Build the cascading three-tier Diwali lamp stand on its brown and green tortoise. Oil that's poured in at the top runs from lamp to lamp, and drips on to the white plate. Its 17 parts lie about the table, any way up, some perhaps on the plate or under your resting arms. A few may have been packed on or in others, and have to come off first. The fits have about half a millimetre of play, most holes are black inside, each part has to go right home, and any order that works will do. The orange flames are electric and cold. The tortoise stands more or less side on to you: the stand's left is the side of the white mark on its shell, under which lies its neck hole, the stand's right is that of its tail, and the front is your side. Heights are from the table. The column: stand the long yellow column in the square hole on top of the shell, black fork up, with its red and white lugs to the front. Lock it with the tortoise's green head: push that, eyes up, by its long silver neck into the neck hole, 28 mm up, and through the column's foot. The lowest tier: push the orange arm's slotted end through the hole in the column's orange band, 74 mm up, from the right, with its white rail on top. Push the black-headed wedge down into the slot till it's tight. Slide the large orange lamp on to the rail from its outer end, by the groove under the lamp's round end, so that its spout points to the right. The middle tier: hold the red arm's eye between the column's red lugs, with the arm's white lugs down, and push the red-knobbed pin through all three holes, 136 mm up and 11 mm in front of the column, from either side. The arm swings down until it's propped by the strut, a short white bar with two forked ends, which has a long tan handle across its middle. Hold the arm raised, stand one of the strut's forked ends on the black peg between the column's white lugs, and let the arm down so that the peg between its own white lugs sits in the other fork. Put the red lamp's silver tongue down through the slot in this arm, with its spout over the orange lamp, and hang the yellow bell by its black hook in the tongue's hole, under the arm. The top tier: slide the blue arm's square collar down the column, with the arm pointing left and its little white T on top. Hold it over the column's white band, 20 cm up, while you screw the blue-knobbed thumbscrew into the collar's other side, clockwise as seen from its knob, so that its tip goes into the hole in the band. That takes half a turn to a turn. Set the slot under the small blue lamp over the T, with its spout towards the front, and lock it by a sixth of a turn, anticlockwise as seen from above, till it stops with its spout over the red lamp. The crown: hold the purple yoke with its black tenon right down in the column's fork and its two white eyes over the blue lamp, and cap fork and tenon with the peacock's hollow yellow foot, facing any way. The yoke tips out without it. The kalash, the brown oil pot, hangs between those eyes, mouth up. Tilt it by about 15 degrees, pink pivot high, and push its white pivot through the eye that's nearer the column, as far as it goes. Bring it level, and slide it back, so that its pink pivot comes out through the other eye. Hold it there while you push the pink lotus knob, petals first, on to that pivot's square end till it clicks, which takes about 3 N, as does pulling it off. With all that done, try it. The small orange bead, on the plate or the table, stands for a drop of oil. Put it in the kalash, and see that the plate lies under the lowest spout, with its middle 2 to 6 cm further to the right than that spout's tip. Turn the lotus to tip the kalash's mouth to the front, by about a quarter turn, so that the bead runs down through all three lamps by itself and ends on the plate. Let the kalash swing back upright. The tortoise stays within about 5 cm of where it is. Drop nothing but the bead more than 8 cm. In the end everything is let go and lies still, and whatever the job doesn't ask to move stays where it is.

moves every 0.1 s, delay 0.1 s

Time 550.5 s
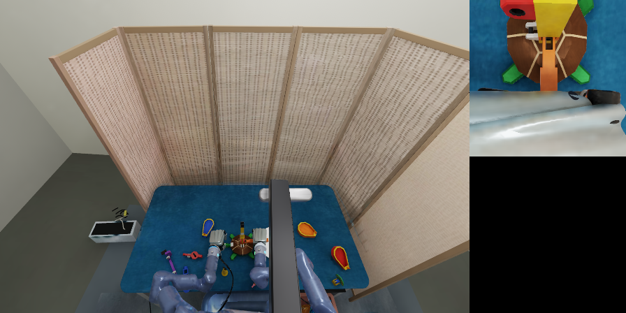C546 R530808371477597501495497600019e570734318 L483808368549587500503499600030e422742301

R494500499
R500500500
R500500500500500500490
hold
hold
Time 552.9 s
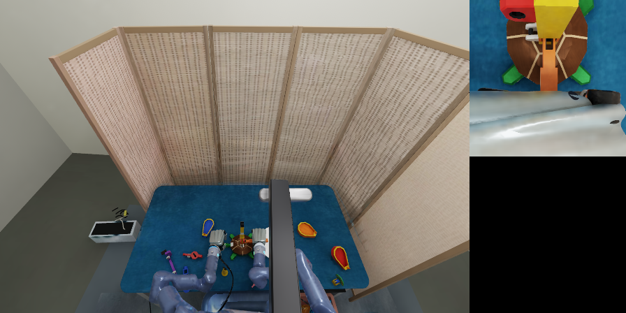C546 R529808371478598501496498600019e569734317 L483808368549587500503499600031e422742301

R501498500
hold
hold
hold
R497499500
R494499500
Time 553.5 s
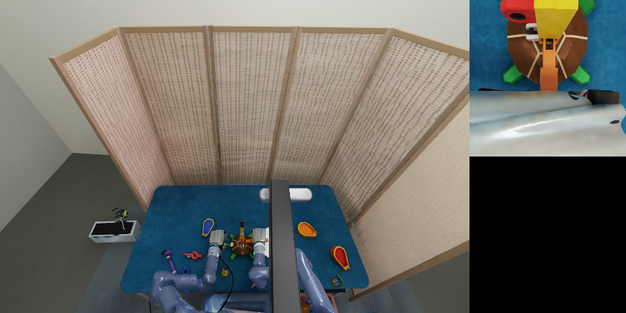C546 R529808371479598501495498600019e569734318 L483808368549587500503499600031e422742301

R494499500
R500500500500500500490
R500500500
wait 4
R500500501500499502490
R500501501500498503490
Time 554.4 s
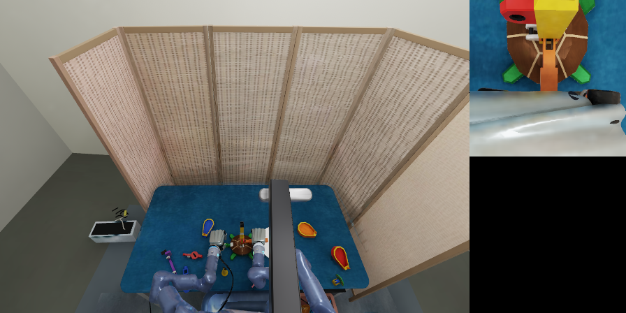C546 R529808371480598501495498600019e568734318 L483808368549587500503499600031e422742301

hold
R500501501500499502490
R500501501500498502490
Re501494502
Re499495502
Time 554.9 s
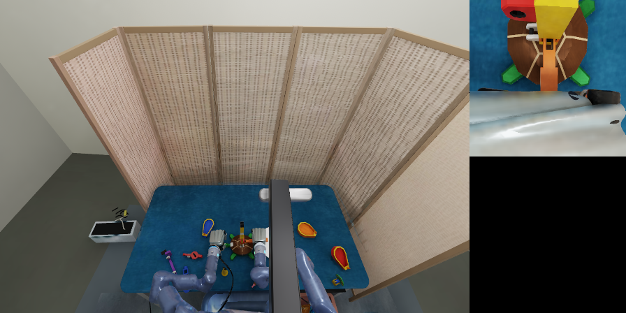C546 R529808371477597500493498600019e571734318 L483808368549587500503499600031e422742301

hold
hold
hold
R497500500
R494500500
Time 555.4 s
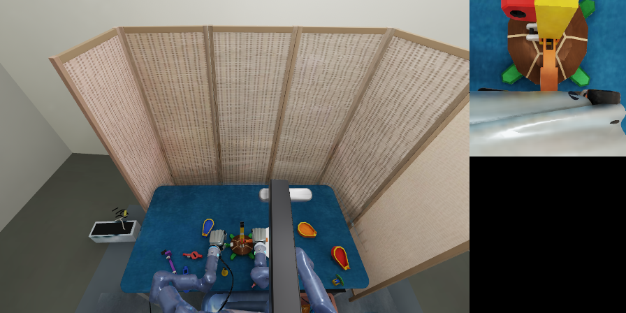C546 R529808371477597500492498600019e570733318 L483808368549587500503499600031e422742301

R494500500
R500500500
R500500500500500500490
hold
hold
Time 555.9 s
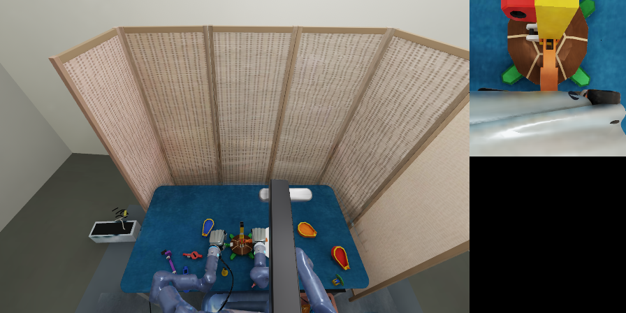C546 R528808371477597500493498600019e570733318 L483808368549587500503499600031e422742301

hold
hold
R500499500
R500499499500501499490
R500498499500502498490
R501498499
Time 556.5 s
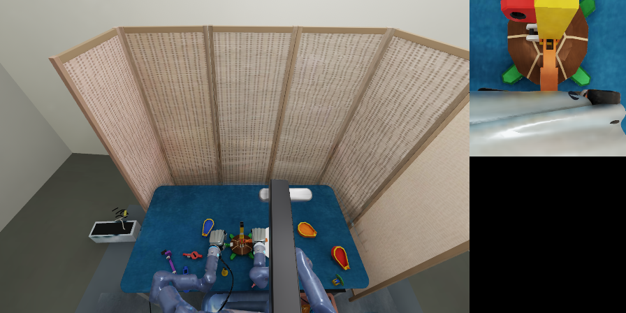C546 R528808371478597500493498600019e569733318 L483808368549587500503499600031e422742301

hold
hold
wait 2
R498499500
R495499500
R494499500
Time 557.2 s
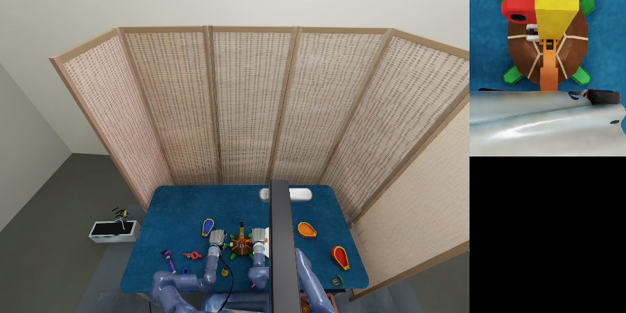C546 R528808371479598501495498600019e568733318 L483808368549587500503499600031e422742301

R500500500
R500500500500500500490
hold
hold
hold
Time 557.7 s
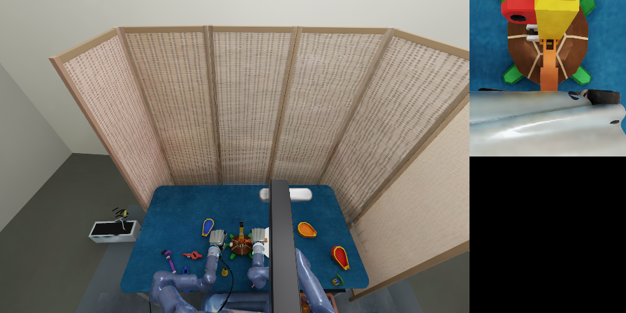C546 R528808371479598501495498600019e567733318 L483808368549587500503499600031e422742301

hold
R500499501
R501499501
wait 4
R498499501
R495499500
R494499500
R500500500
R500500500
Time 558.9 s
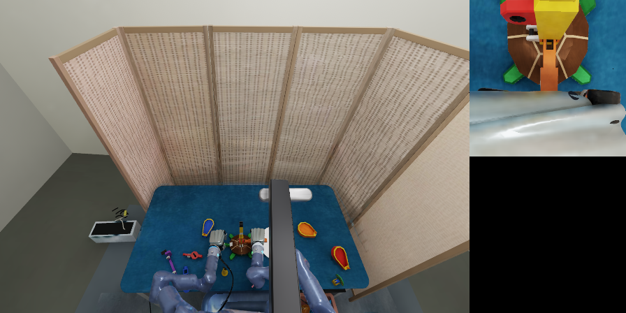C546 R528808371480598501496499600019e566733318 L483808368549587500503499600031e422742301

hold
hold
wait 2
R500501500500500501490
R501502500500500502490
R501502501500500503490
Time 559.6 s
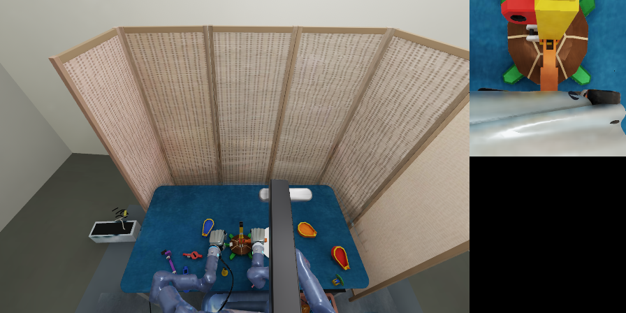C546 R527808371479598501495498600019e567733318 L483808368549587500503499600031e422742301

hold
Re498497501
Re497497501
hold
hold
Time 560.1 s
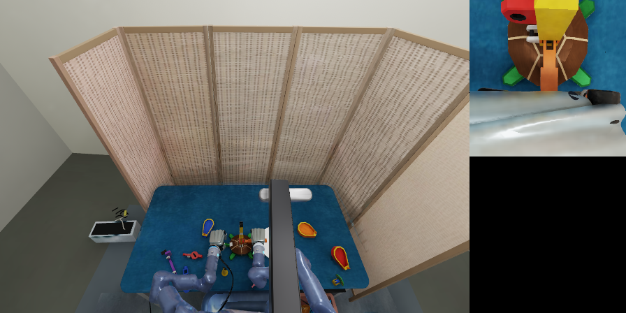C546 R527808371476597501495498600019e567733318 L483808368549587500503499600031e422742301

R498500500
R495500500
R495500500
R500500500
R500500500500500500490
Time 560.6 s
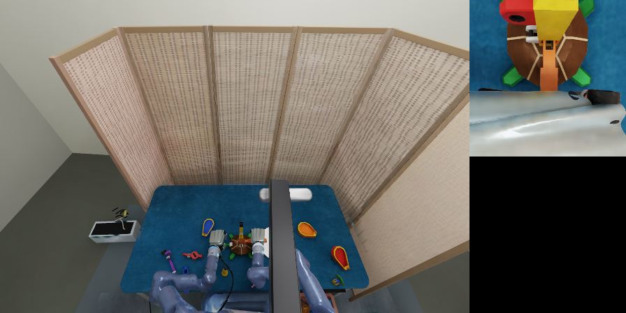C546 R527808371477597501496498600019e566733318 L483808368549587500503499600031e422742301

hold
hold
hold
hold
R500499500
R500498499501501499490
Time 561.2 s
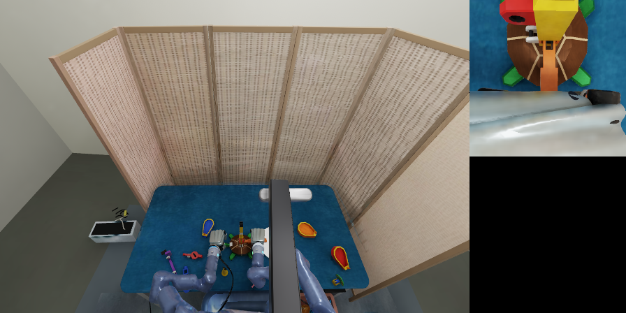C546 R527808371477597501496498600019e566733318 L483808368549587500503499600031e422742301

R500498499501502499490
R501498499
R501498499
Re495496501
Re495496501
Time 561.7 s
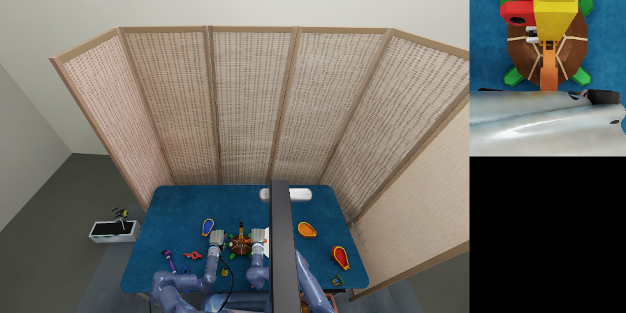C546 R527808370478598502497498600019e565733318 L483808368549587500503499600031e422742301

hold
R497499500
R494499500
R493499500
R500500500500500500490
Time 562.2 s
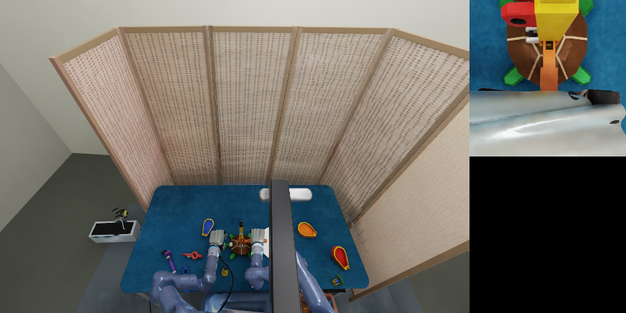C546 R527808370479598502498498600019e563732318 L483808368549587500503499600031e422742301

R500500500
hold
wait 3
R500501500500500502490
hold
R500501500500500502490
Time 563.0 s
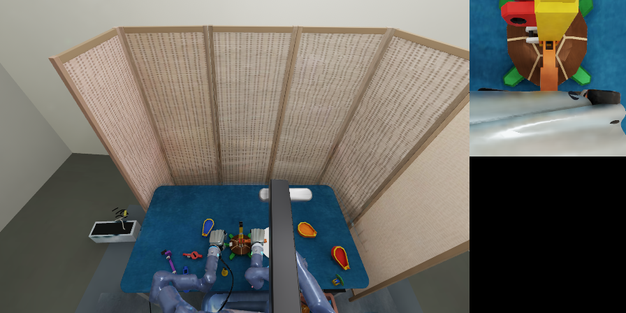C546 R527808370478598502498498600019e564732318 L483808368549587500503499600031e422742301

hold
hold
hold
hold
R497501500
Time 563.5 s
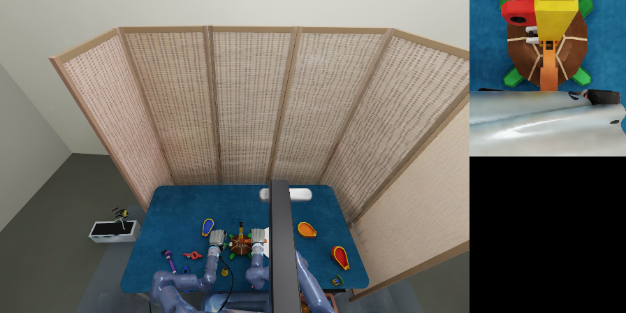C546 R527808370477597502498497600019e564732318 L483808368549587500503499600031e422742301

R494501500
R493500500
R500500500
R500500500
hold
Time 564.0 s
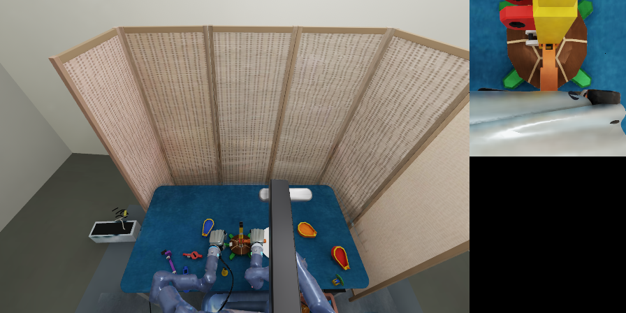C546 R526808370477597502498498600019e563732317 L483808368549587500503499600031e422742301

hold
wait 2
R500501500500500501490
R500501500500500502490
R501501501500500503490
hold
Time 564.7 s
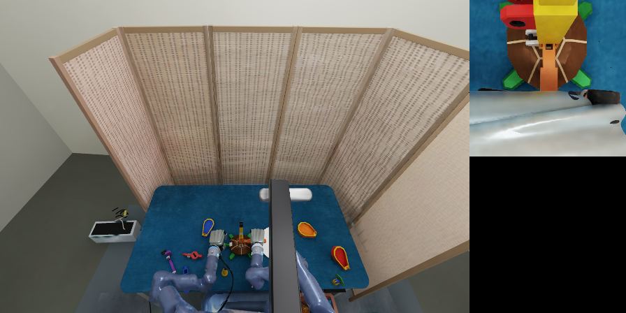C546 R526808370475597502498497600019e564733317 L483808368549587500503499600031e422742301

hold
hold
hold
R497500500
R494500500
R494500500
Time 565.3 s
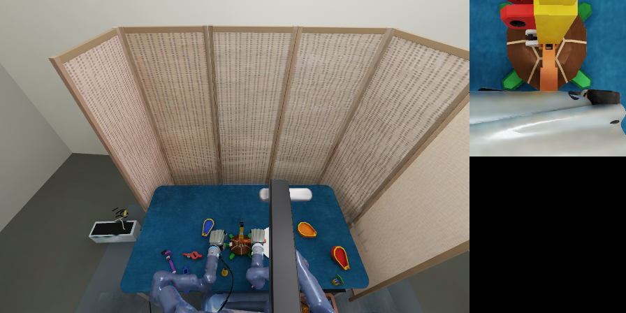C546 R526809371474597502499497600019e565733318 L483808368549587500503499600031e422742301

R500500500
R500500500
hold
hold
hold
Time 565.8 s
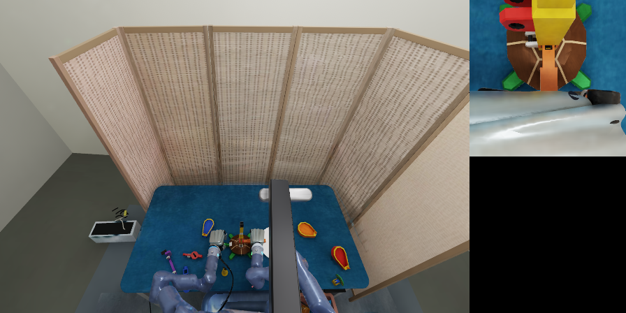C546 R526809371474596502498497600019e565733318 L483808368549587500503499600031e422742301

hold
R500501500500500501490
R501502500500500502490
R501502500
hold
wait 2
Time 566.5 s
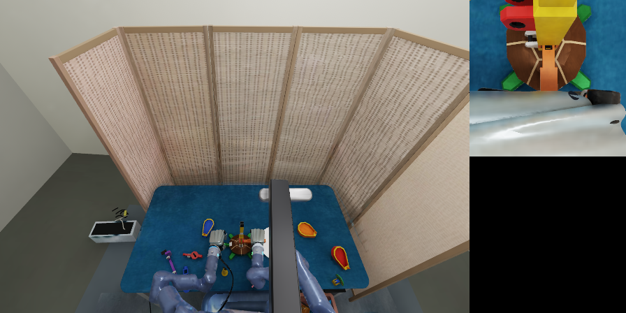C546 R526809371472596502498497600019e565733318 L483808368549587500503499600031e422742301

hold
R497501499
R494501499
R494501499
R500500500
R500500500500500500490
hold
